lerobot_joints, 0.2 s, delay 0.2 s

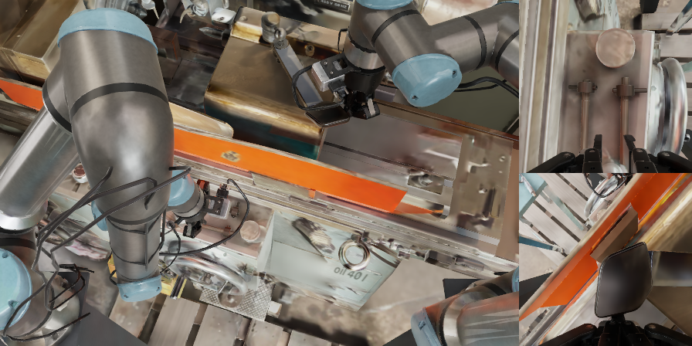R joints 112 -96 115 -108 -90 88, 344 -149 506, 0 0 -100, 91 41 0, 0. L joints 17 -49 149 -199 -82 211, 263 151 164, 18 -9 -98, -96 22 -19, 25. Camera -177 20 1315, 43 0 -90, 1 -100 1
{"right_j1.pos": 112.3, "right_j2.pos": -96.1, "right_j3.pos": 114.6, "right_j4.pos": -108.5, "right_j5.pos": -90.1, "right_j6.pos": 88.3, "right_grip.pos": 0, "left_j1.pos": 16.6, "left_j2.pos": -48.6, "left_j3.pos": 149.2, "left_j4.pos": -198.9, "left_j5.pos": -81.9, "left_j6.pos": 210.6, "left_grip.pos": 29}

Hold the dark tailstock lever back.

{"right_j1.pos": 112.3, "right_j2.pos": -96.1, "right_j3.pos": 114.6, "right_j4.pos": -108.5, "right_j5.pos": -90.1, "right_j6.pos": 88.3, "right_grip.pos": 0, "left_j1.pos": 16.8, "left_j2.pos": -50.4, "left_j3.pos": 149.4, "left_j4.pos": -196.3, "left_j5.pos": -83.6, "left_j6.pos": 210.0, "left_grip.pos": 29}
